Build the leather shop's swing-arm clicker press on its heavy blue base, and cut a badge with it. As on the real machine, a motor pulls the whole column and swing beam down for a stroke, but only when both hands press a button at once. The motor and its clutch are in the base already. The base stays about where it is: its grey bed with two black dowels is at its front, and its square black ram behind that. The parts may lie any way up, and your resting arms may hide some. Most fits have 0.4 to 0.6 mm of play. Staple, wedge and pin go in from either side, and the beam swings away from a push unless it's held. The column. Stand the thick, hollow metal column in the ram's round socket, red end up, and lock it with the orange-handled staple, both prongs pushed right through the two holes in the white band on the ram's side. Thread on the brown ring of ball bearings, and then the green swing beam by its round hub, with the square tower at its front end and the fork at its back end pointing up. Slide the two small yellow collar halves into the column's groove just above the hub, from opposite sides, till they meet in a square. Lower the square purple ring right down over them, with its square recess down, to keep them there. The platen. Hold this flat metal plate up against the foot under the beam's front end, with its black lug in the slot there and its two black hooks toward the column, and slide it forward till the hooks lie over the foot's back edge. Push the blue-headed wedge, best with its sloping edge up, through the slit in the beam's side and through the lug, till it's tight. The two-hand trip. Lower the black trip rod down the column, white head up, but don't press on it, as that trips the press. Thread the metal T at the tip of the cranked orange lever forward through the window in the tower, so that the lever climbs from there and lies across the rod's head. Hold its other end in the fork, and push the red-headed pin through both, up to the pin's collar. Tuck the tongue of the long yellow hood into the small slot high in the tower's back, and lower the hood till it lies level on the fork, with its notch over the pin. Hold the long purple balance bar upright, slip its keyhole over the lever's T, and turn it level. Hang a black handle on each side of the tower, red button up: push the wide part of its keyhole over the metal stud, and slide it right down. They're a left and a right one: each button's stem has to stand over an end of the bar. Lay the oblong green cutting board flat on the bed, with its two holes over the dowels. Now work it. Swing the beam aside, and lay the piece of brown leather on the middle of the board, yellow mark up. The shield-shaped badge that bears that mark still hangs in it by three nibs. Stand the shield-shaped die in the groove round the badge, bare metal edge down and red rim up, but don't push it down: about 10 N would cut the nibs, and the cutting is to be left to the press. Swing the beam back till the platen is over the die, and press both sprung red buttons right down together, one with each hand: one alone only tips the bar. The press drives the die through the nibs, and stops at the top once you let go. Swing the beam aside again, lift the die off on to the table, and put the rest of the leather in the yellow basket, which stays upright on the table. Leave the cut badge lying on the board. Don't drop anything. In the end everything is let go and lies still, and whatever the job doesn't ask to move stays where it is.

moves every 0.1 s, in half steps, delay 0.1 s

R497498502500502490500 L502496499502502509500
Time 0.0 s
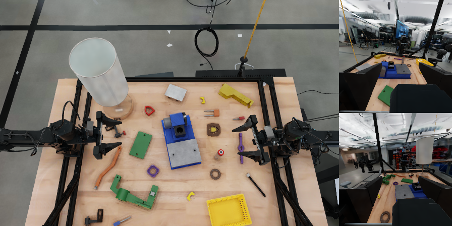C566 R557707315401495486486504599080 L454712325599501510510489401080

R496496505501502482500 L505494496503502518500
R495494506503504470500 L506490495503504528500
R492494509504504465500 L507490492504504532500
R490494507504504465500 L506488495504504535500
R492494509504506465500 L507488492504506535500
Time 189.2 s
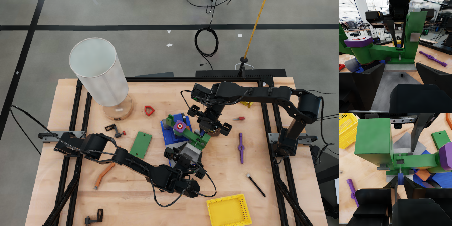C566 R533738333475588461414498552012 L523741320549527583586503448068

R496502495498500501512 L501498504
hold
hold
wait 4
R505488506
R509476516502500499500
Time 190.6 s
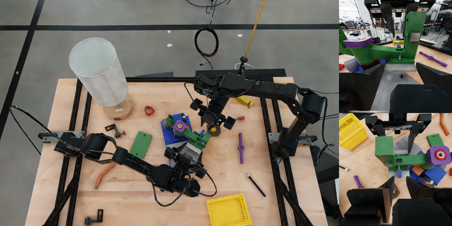C566 R535731336474588460414498552024 L523741320549527583586502448068

hold
hold
R505500494496508495507 L501500502499500498514
R513500488494516489507 L500500500499500498512
R521502482491524482500 L500500500500500500511
R524500479489528478500
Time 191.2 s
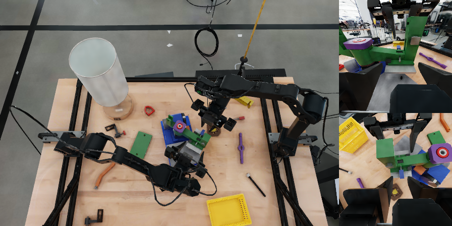C566 R536731335476588460418504558030 L523740321549527583586501449078

R526502478489530478500 L488498481
R526500478490530477500 L475494464
R526500478490530477500 L458486464491506504500
R526500478490530477500 L446482478483512508500
R526502478490530477500 L436480495477516510500
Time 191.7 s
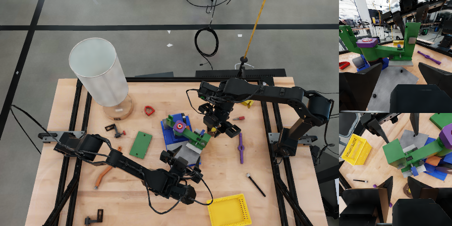C566 R542730329482589457438524575031 L518737315551530581585500447079

R526500478492530476500 L432482499473520510500
R528502477492530476500 L431480501470522510500
R528502477492530476500 L432480506471524512500
R529504478495530476500 L432480509473524510500
R527506480495528476500 L432482509473522508500
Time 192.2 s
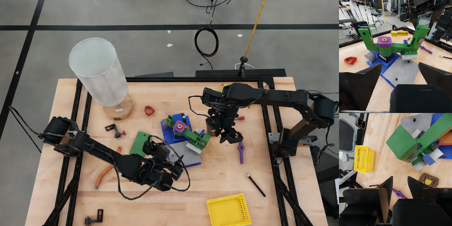C566 R549731323489589455466539586031 L501730315560552561574492434079

R516504485496518485500 L458488504484514505500
R518506487496518485500 L456488505484514505500
R521506482497522480500 L442482506478518504500
R516506485498518484500 L454488505482514503500
R518506487498518484500 L454488505484514502500
